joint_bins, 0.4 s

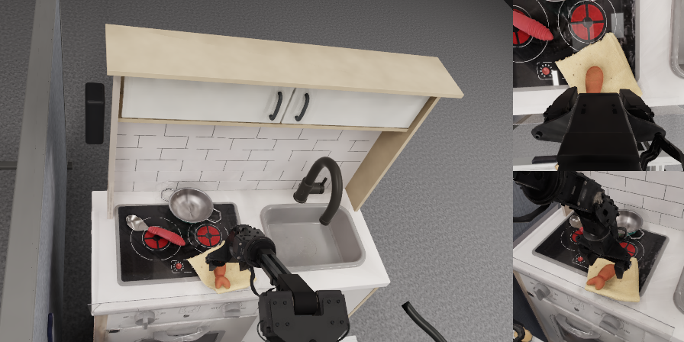R joints -3 -10 51 1 36 -2, 230 -11 67, 22 -2 -97, -4 -100 1, 56. Camera -206 243 885, 61 -32 -73, -19 -95 26

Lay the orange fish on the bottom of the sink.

129 125 131 128 127 130 255
